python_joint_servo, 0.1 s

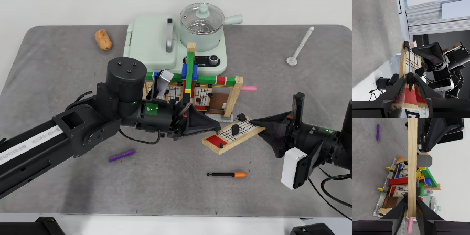R joints 6 44 51 -40 -44 -96, 227 -161 267, 52 73 -44, 51 15 85, 10. L joints -44 80 65 -7 45 -67, 213 -65 286, -1 -96 -28, -10 -28 95, 9. Camera -2 -1 702, 49 1 -87, 1 -100 0
right.servo_j([0.110, 0.766, 0.890, -0.695, -0.767, -1.674])
right.gripper.move(0.010)
left.servo_j([-0.767, 1.401, 1.127, -0.115, 0.787, -1.166])
left.gripper.move(0.009)

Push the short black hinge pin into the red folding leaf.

right.servo_j([0.110, 0.766, 0.890, -0.693, -0.769, -1.674])
right.gripper.move(0.000)
left.servo_j([-0.759, 1.400, 1.129, -0.141, 0.801, -1.161])
left.gripper.move(0.000)
